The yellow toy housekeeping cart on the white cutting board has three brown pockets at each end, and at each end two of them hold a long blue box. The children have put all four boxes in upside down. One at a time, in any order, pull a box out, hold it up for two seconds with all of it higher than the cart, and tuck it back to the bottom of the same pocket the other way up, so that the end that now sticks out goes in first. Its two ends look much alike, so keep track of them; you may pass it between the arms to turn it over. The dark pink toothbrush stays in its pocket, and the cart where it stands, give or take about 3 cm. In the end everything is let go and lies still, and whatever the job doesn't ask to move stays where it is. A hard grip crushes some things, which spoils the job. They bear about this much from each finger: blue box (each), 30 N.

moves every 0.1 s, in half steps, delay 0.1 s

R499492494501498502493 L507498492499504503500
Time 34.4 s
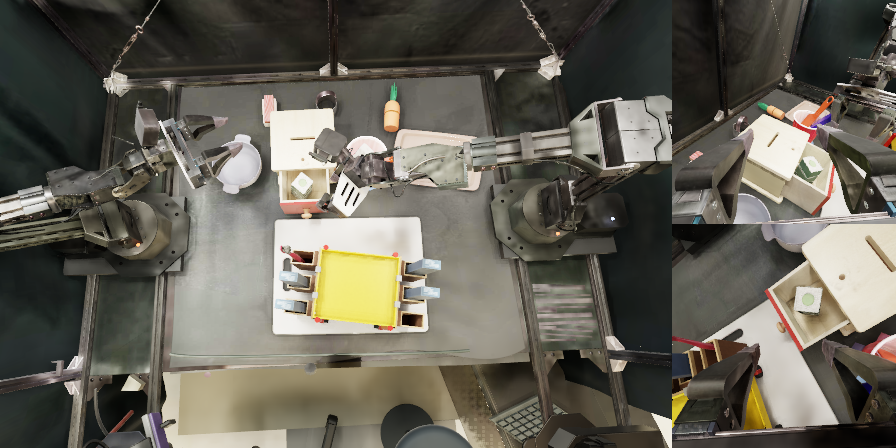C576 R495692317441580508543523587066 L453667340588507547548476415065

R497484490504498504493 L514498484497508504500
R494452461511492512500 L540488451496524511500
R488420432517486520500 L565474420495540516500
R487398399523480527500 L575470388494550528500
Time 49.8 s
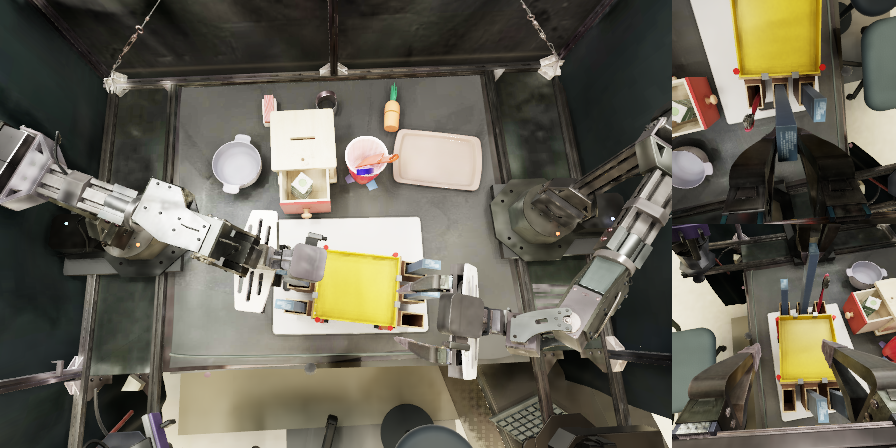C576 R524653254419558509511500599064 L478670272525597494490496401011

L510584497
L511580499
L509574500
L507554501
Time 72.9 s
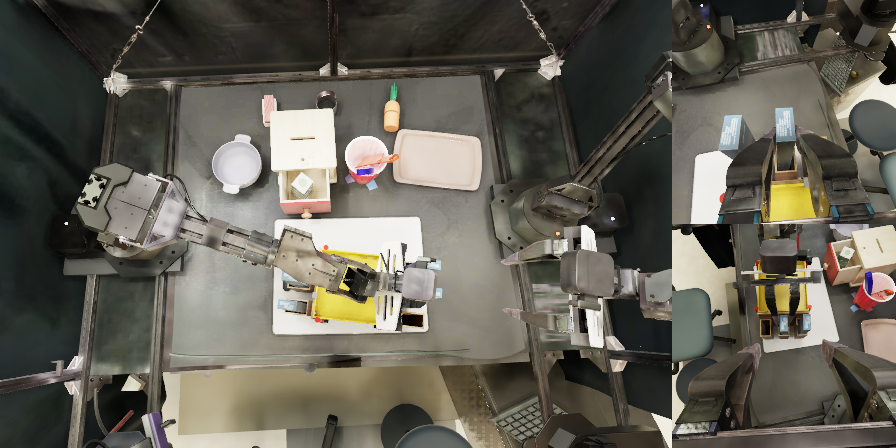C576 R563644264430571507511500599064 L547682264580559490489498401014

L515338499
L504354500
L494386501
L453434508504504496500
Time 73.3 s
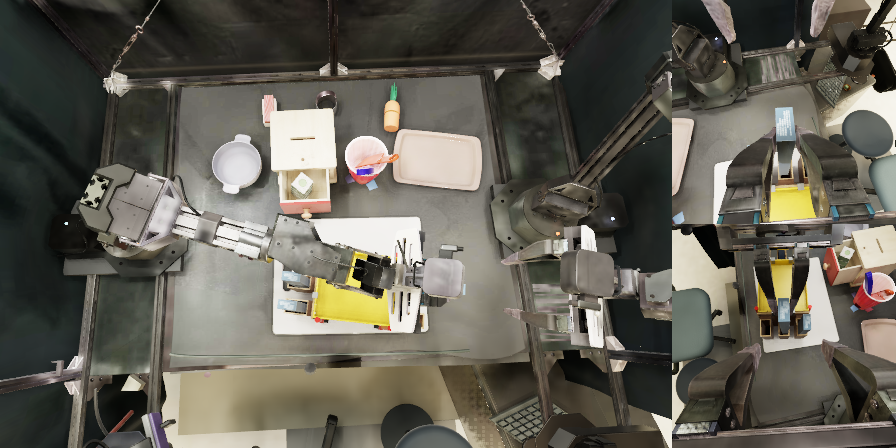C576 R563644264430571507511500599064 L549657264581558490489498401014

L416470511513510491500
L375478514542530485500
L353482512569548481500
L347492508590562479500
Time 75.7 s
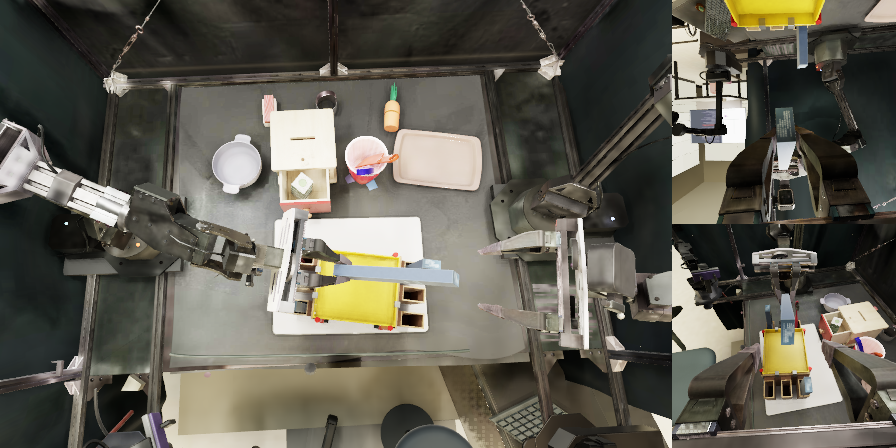C576 R548628265409540511512500599064 L507652270587549491509502600014

L499506498
R498496501
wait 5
R493510499499500503494
R487518497501502506494
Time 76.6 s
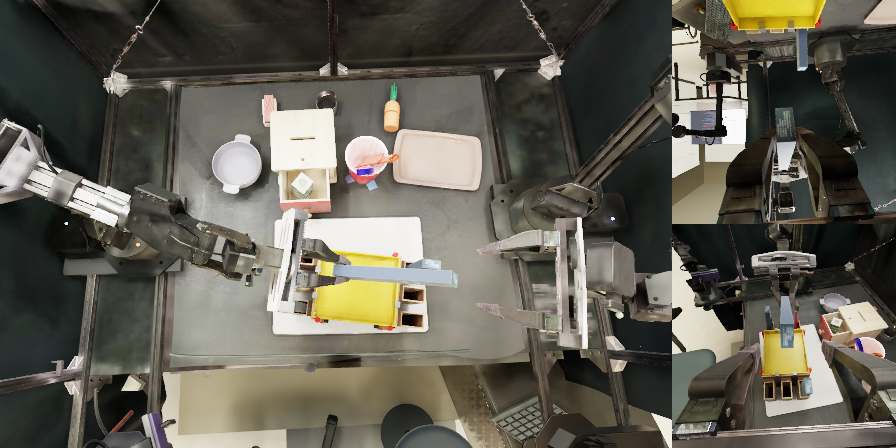C576 R547627265409540511512501599063 L507653270586549491509502600014

R465536502502504508489
R445550503504504507489
R437548508504502504489
R437542509505500502489
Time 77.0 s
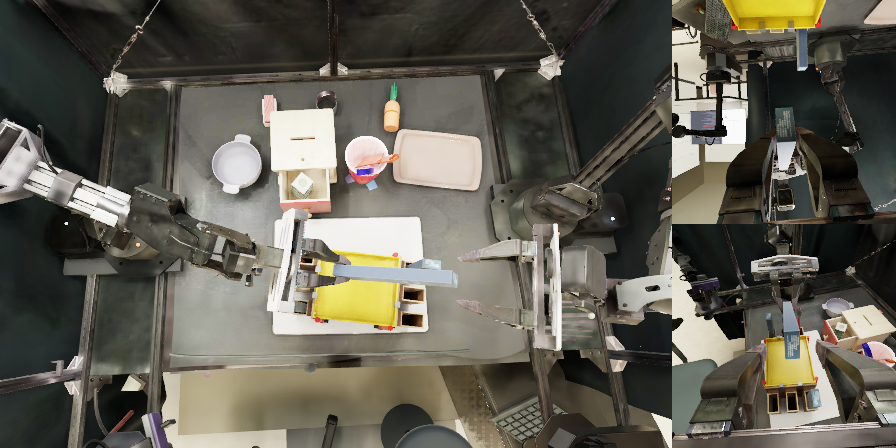C576 R539632265407535513515503599048 L507653270586549491509502600014

R459528507504500498489
R479522504504500498489
R496516502504498498489
R502512499504498498489
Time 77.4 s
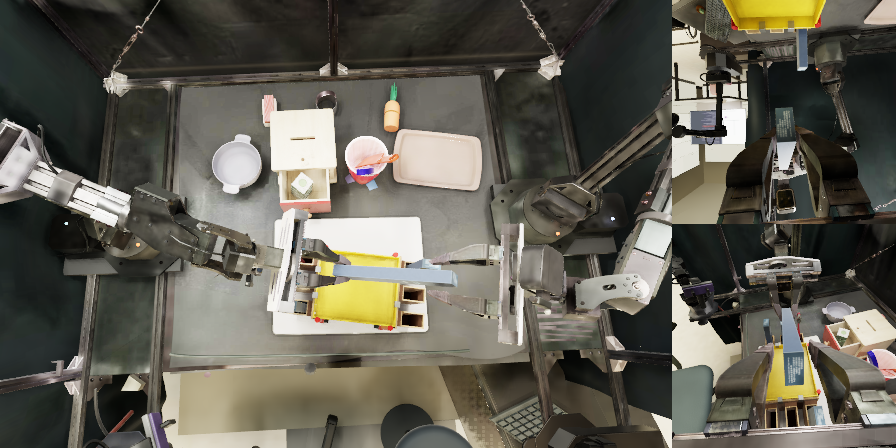C576 R533635266407534513515503599034 L507653270586549491509502600014

R503510501502500499489
R503510501503500496489
R503512501503500496489
R502510499502498499489
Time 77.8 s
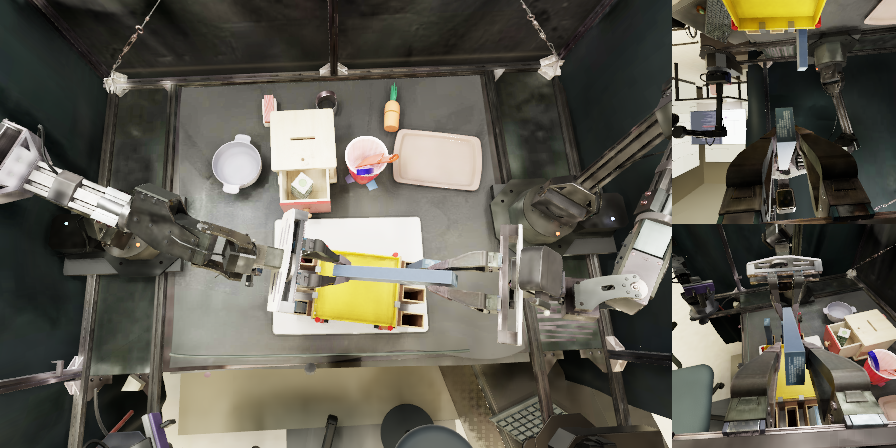C576 R533635266407534513515503599018 L507653270586550491509502600014

R503506501502498499491
R503502501502500499493 L501496502
R500500500500500500494 L500496500
R502500499500500500495 L500496500
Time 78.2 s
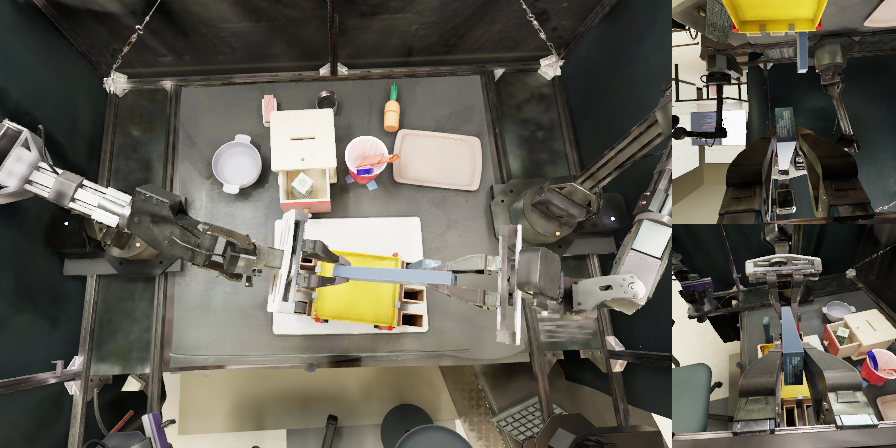C576 R533636266407535513515502599011 L506654270586550491509502600014

R500500500500500500495 L500494500
R500502500499500498504 L500494500
L500494500
R502500499500500500490 L500494500502500499540
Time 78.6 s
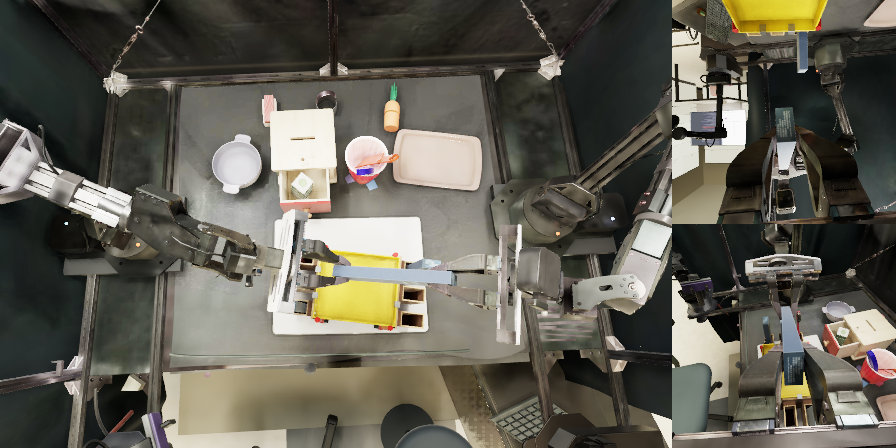C576 R533636266407535513515502599012 L506654270586550491509502600014

L500494500502500499540
L500496500500500500539
L500496500499500498520
L500498500500500500507
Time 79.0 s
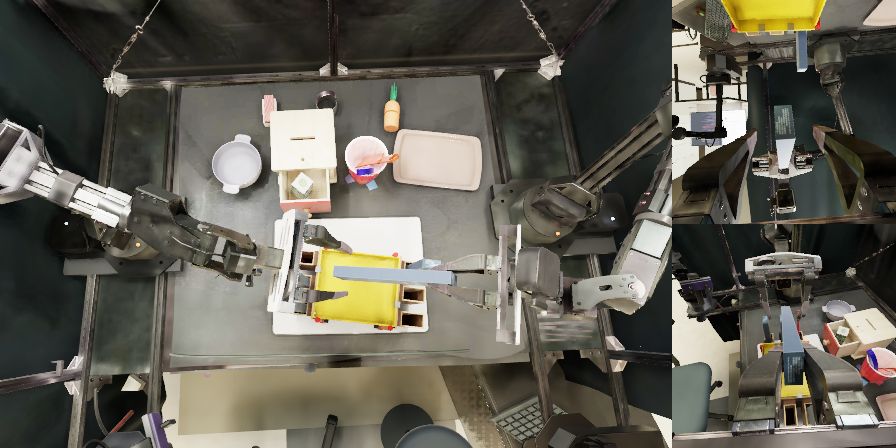C576 R533636266407535513515502599012 L507654270586550491509501600062

hold
hold
hold
L494496501
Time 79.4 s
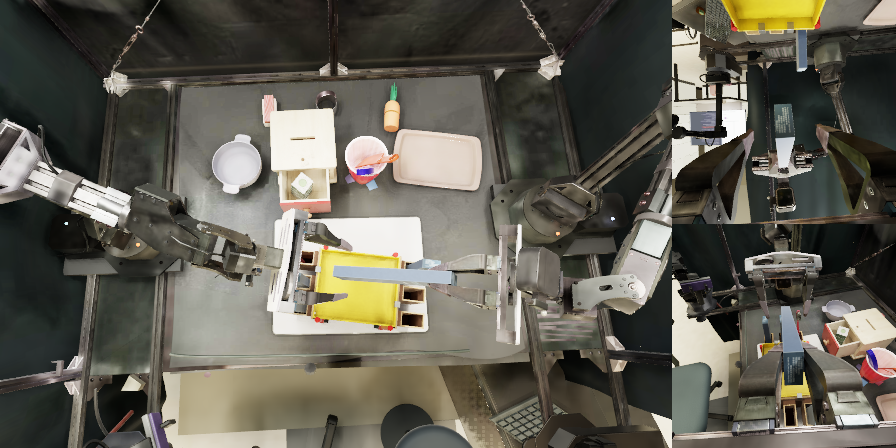C576 R533636266407535513515502599012 L507653270586550491509501600065

R500502500499500498490 L486492503
R504510500498500483490 L468482503497498499500
R511518499496500471490 L453478504
R514524497493500456490 L452488511475486508500
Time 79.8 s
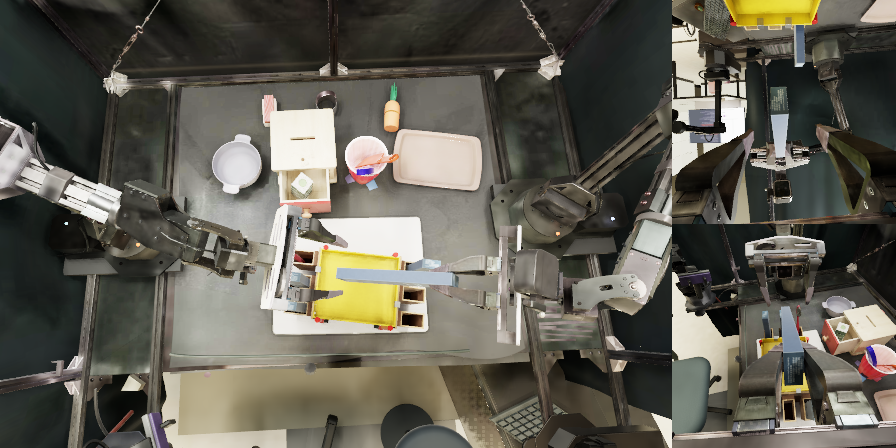C576 R535638266409540513514500599011 L503650271587549492508502600065

R517528498491500446490 L460498523453472513500
R519530497488502441490 L480522553426452522500
R521530496487502439490 L495540579407440529500
R521528496487502439490 L503540572396430530500
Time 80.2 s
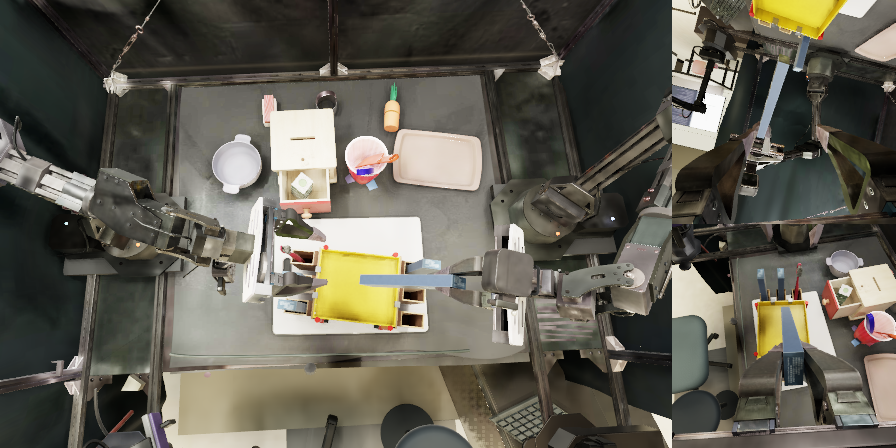C576 R538644266427568511513498599011 L498647275585552491488535593065

R522530495488500441490 L502532548392426526500
R521532494488500441490 L499522516394428520500
R521532492488500441490 L502516504394428516500
R513534495490502454490 L503512501395426515500
